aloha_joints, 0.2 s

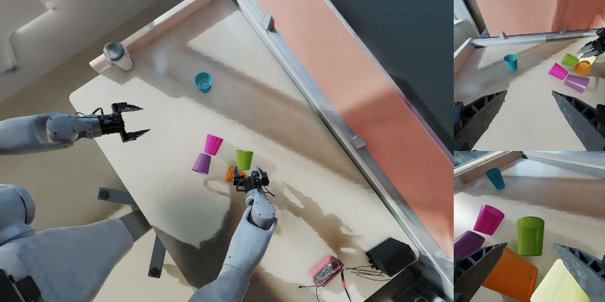R joints -6 -66 -43 -50 100 8 33, 577 -76 81, 30 61 -74, 79 -59 -17, 82. L joints 162 -29 -131 -133 -64 19 7, 352 302 184, 78 -20 -60, -26 -97 0, 83. Camera 506 -28 997, 5 6 -100, 82 -57 0
[2.830, -0.508, -2.295, -2.316, -1.119, 0.339, 0.118, 1.00, -0.104, -1.154, -0.759, -0.880, 1.741, 0.143, 0.585, 0.99]

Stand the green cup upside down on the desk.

[2.830, -0.508, -2.295, -2.316, -1.119, 0.339, 0.118, 1.00, -0.120, -1.170, -0.755, -0.852, 1.743, 0.141, 0.590, 0.99]
